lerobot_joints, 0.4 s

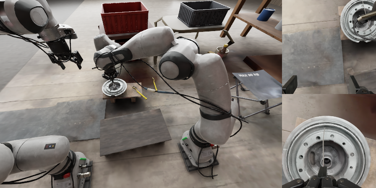R joints 40 36 6 -81 -4 116 36, 516 112 194, 0 -1 -100, 17 -99 1, 3. L joints -2 -26 -9 -125 -4 100 0, 407 293 425, 1 0 -100, -18 -98 0, 89. Camera -159 3 821, 62 -11 -78, -18 -98 0
{"right_j1.pos": 40.0, "right_j2.pos": 36.0, "right_j3.pos": 5.8, "right_j4.pos": -80.6, "right_j5.pos": -4.0, "right_j6.pos": 116.2, "right_j7.pos": 35.9, "right_grip.pos": 3, "left_j1.pos": -2.1, "left_j2.pos": -26.2, "left_j3.pos": -8.8, "left_j4.pos": -125.4, "left_j5.pos": -4.0, "left_j6.pos": 99.7, "left_j7.pos": 0.0, "left_grip.pos": 100}

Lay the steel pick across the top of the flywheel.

{"right_j1.pos": 39.8, "right_j2.pos": 37.2, "right_j3.pos": 5.8, "right_j4.pos": -84.0, "right_j5.pos": -4.3, "right_j6.pos": 121.0, "right_j7.pos": 36.1, "right_grip.pos": 0, "left_j1.pos": -2.1, "left_j2.pos": -26.2, "left_j3.pos": -8.8, "left_j4.pos": -125.4, "left_j5.pos": -4.0, "left_j6.pos": 99.7, "left_j7.pos": 0.0, "left_grip.pos": 100}
